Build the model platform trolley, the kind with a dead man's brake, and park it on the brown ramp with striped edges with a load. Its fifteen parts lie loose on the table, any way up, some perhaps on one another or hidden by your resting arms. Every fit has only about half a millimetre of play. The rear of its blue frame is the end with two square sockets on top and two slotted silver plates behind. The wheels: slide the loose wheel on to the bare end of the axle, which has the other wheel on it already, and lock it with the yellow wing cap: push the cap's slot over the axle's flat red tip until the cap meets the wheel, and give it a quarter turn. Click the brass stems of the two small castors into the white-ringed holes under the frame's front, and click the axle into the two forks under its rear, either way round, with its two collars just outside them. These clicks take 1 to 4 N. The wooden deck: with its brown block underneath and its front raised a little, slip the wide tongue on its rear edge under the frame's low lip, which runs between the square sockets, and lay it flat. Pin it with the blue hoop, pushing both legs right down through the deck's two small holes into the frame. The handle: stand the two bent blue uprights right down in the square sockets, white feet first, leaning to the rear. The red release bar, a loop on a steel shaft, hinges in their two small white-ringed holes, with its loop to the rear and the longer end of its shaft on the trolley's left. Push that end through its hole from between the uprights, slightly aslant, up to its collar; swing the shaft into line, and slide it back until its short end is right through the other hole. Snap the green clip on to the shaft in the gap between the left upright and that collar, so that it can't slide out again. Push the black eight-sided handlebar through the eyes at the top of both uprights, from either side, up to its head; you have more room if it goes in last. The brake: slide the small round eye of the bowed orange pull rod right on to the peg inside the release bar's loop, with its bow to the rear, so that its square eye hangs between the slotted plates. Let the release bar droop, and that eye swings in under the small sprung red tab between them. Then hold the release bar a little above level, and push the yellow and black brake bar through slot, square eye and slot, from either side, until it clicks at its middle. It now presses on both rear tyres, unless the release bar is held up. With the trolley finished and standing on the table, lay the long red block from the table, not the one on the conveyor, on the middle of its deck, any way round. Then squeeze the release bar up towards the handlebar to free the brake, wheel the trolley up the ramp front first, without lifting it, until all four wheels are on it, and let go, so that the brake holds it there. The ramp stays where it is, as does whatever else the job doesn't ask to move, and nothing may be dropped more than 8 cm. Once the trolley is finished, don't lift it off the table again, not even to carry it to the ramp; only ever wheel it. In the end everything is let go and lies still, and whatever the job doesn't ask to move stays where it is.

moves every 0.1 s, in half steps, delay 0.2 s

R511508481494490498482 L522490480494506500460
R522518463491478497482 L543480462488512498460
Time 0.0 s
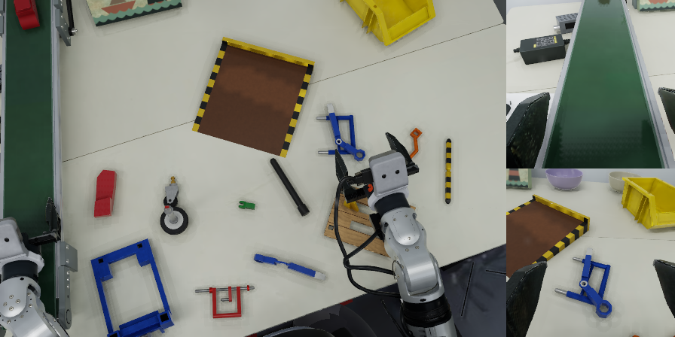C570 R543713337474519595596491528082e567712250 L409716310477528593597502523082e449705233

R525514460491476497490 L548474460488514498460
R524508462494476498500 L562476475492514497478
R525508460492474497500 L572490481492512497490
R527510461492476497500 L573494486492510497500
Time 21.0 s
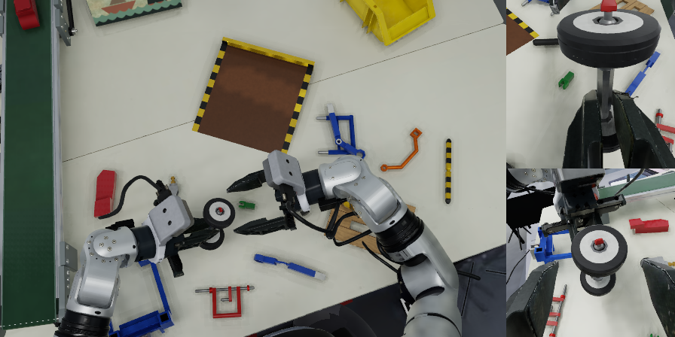C570 R492704303404522481485522597057e563699279 L486715300582547533541493409009e443692241

R554514504505522491490 L468500482517500525492
R563518508506526489500 L464500481518500528492
R557518507506524489500 L467502484517500525492
R556516509508524490500 L469500485516502527492
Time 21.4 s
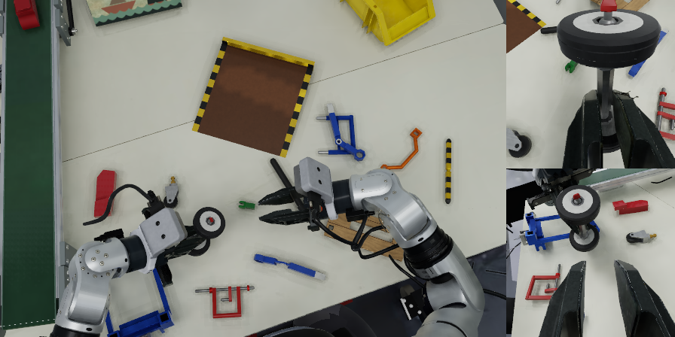C570 R505709304404529497503520598021e573700271 L479715296573556539542508410009e440689235

R564520510506528489500 L463500485516504531492
R556520509506524489500 L465502485513502528492
R558516510508524490500 L467502486511504527492
R568520512508526488500 L462502482513504530492
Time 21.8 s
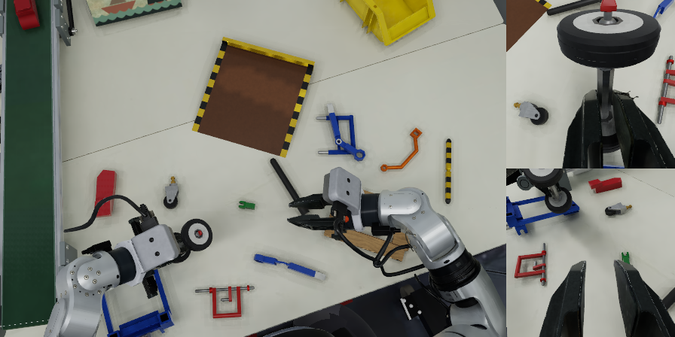C570 R515713305407535512519517597021e579700263 L473715293565563543538522410009e437685229

R560520511507524487500 L465502485511504527492
R561518513508524488500 L467502484511506527492
R570524512507528486500 L463502485510506531492
R562524510507524487500 L467504486507504528492
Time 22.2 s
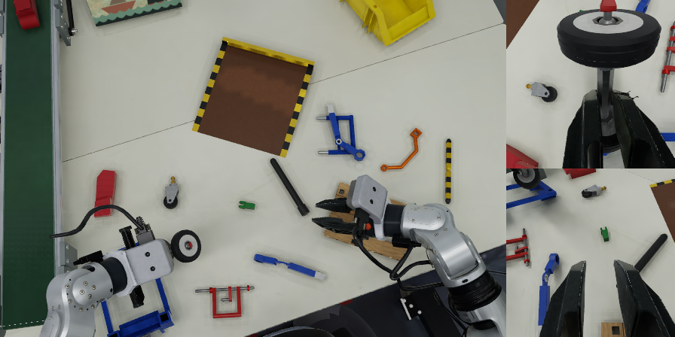C570 R524716306411539525532513594021e583699255 L468715291556570545531533411009e436682225

R562520510508524488500 L467502486509506529492
R569524510507528486500 L463504485508508532492
R561524507505524487500 L465504485506508530492
R554518509507522487500 L470502489504508525492
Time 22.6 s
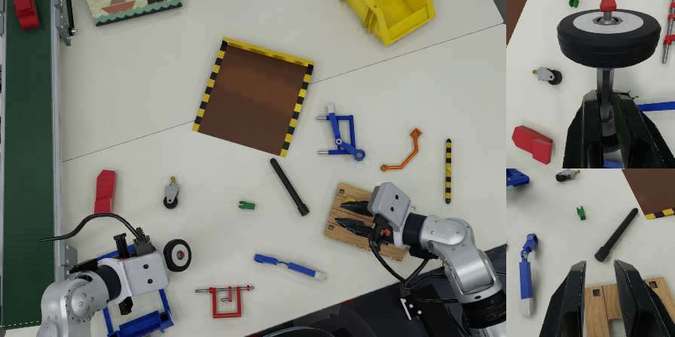C570 R536721308420544540548508588021e585698248 L462715288545576547521542412009e436678222

R551518505506520489500 L472504488503506522492
R552520504504520489500 L472504488503506522492
R543518505501516490500 L476506489502504518492
R537516503501512492500 L479504493501504515492
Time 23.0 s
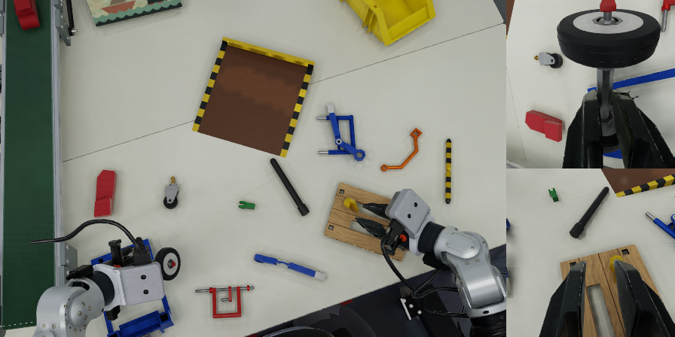C570 R544723309427547550558502582021e586698242 L458714286537580547510547412009e436675220

R527514501500508494500 L485504495500502511492
R518510498499506496500 L481504493500502513492
R511508498 L478504490501502515492
R510508497 L474504489500504517492
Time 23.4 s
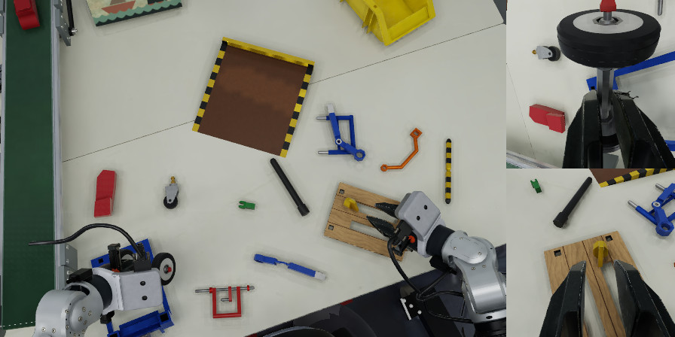C570 R547724310431548554562500579021e586698241 L457714285533582547505548413009e436673218

R508508496 L476504489500504517492
R508508496 L476504491500504517492
R508506496 L477506492501502515492
R505504498 L484504497500502511492
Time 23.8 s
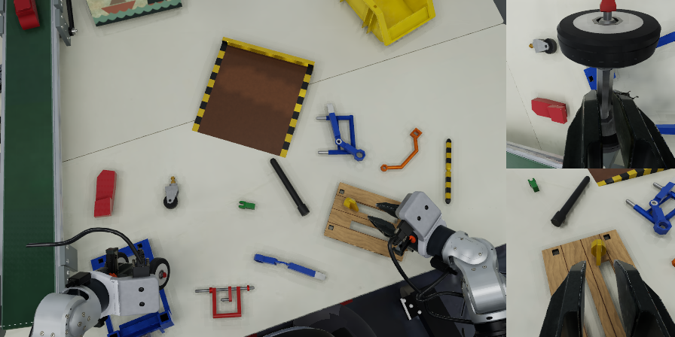C570 R548725310432548555562500578021e586698240 L454714284527584547497549413009e436671217

R503502499 L488504498
L490504499
L491506497
L491506497
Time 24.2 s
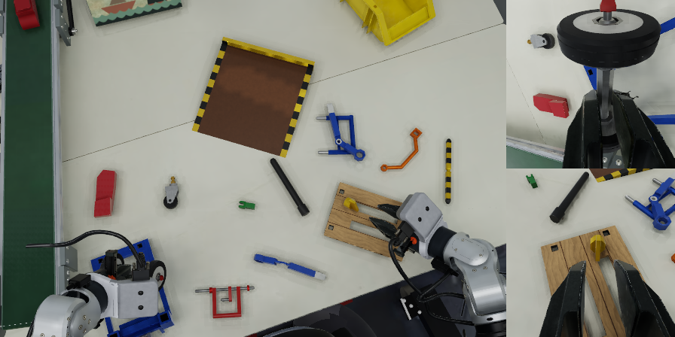C570 R549725309432549555563499578021e586698240 L453714283525585547494550413009e436671217

L492504497
L494502500
L496502499
hold
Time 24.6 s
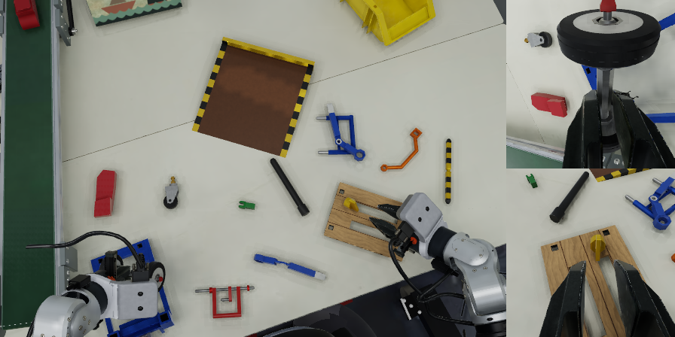C570 R549725309432549555563499578021e586698240 L452715283524585547494549413009e436670217

hold
hold
hold
R485520514
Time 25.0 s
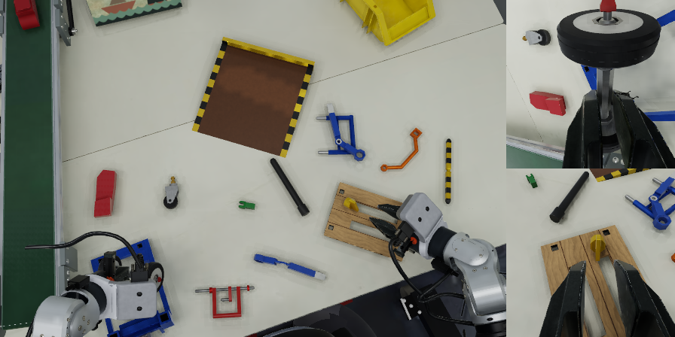C570 R549725309432549555563500578021e585698241 L452715283524585546494549413009e436670217

R470538525497498501500
R465542526
R473538516
R479530512
R479522512
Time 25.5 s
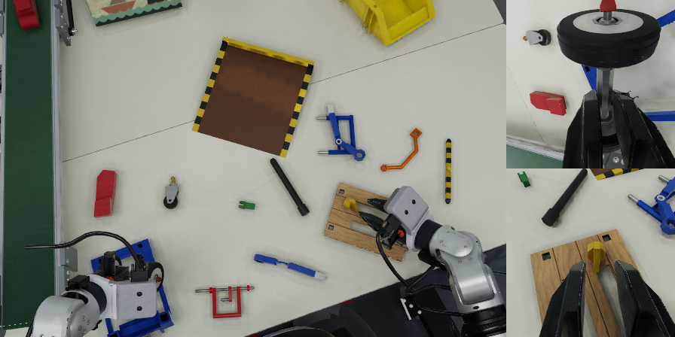C570 R544731313432549554563501578021e583701244 L452715283524585546494549413010e436670217

R485512507
R490506503
R493500502501498503479
R493498502501498503479
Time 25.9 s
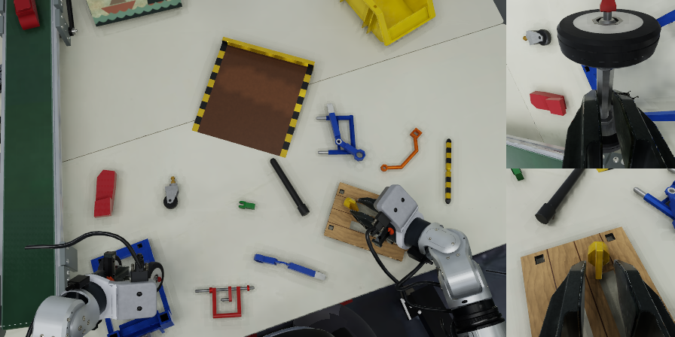C570 R543734315432550554563501578021e582703246 L452715283524585546494549413010e436670217

R493498502501498503492
R493496502
R494498500
R496498501
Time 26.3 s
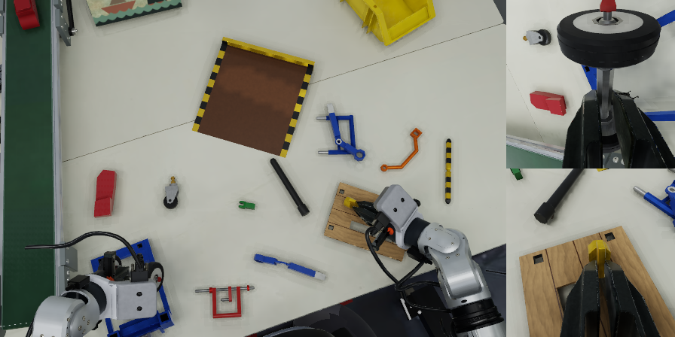C570 R542735315432550554563501578005e582703246 L452715283524585546494549413010e436670217

R497480501
R497464501
R500450500
R503450499
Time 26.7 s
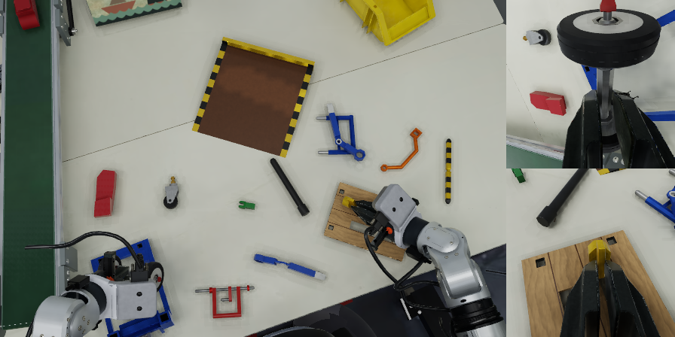C570 R542732315431549554562501579005e582702247 L452715283524585546494549413010e436670217

R503468499
R503486499
R504498499
R504498499
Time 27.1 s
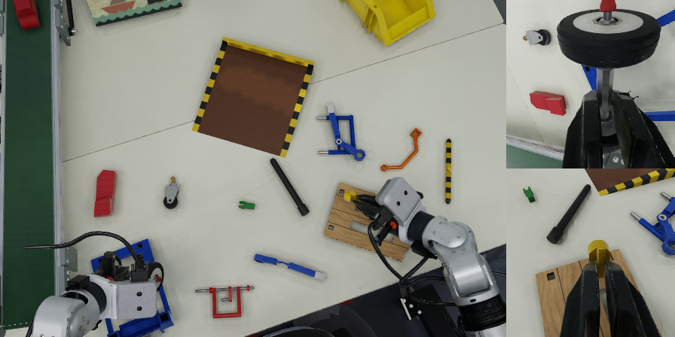C570 R541726315431549553562501579005e584700248 L452715283524585546494549413010e436670217

R504500499
R504500499
hold
hold
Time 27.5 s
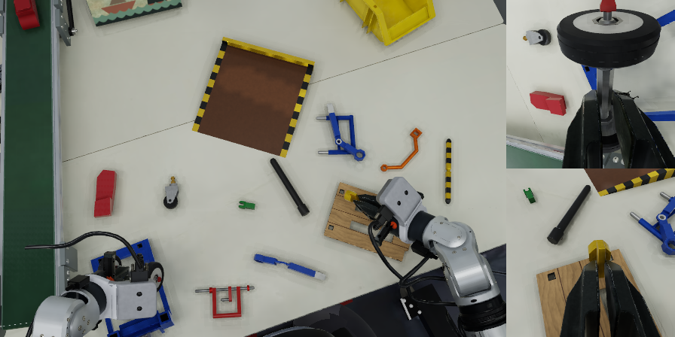C570 R541725315431549554562501579005e584700247 L452715283524585546494549413010e436670216

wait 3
R498484476495498502496 L495502507508494496491
R495466449487496506496 L491504514515490495491
R492456438484496509496 L491504518517488493491
R475456440483494511496 L490500522521488495491
R459462441481494512496 L489500524522488493491
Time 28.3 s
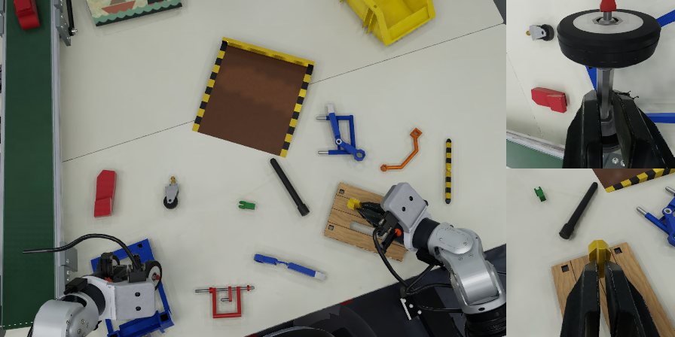C570 R542721308430551550561507579005e585699245 L451716284523582553499554416010e436670216

R455468442481494512496 L488502521519488494491
R445476446479496512496 L488502521521488495491
R436480454479496512496 L490504522521488495491
R431488454480494510496 L489504519519488494491
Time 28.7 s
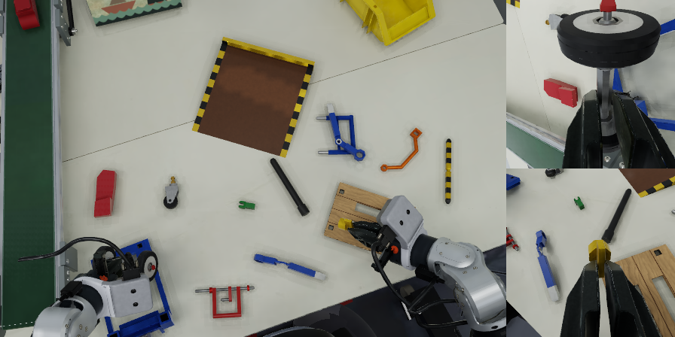C570 R534715299425550543559519579005e584699245 L449716288522574564507564423010e436671215

R432496452478492509496e476520538 L491502514512492496491
R427500455478492507496e487508538 L494502504505496498491
R424498456476492508496
R418496462476492513496
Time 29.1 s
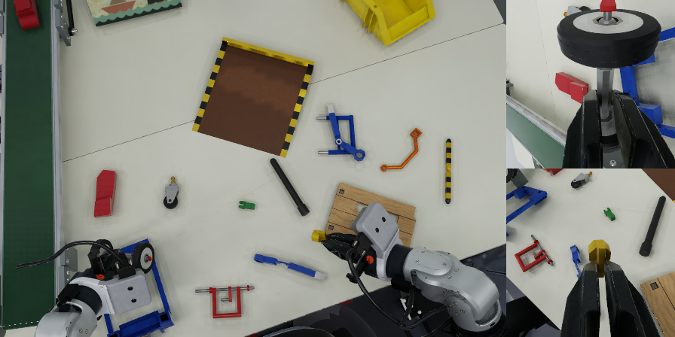C570 R524712294422550538556527578005e580704251 L447717290520568571513570430010e436672214

R417500464476492513496
R418502469479494512496e483500541
R416504474480494510496e474504544
R414508478480496510496
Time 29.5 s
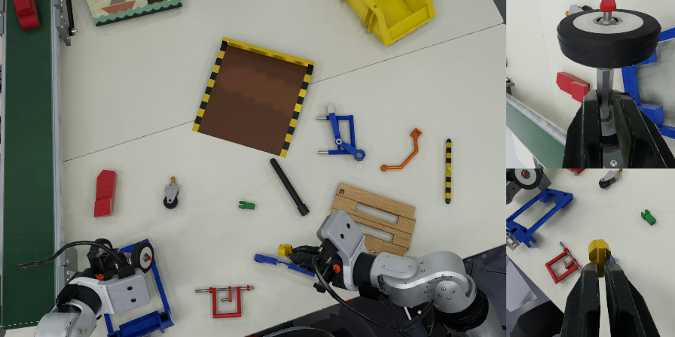C570 R509711288418549529551539577005e577704259 L447717291520567571513570430010e436672214

R416508481481496510496
R419514484483496507496
R420516491486496504496
R426518493489496502496
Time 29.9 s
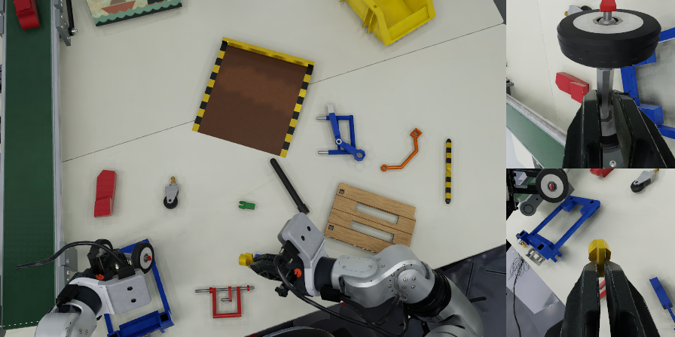C570 R495711285414546523547549574005e569707265 L447717290520567571513570430010e436672214

R449514495492498499496
R457512495494498500496
R459508496
R457506495497498503496
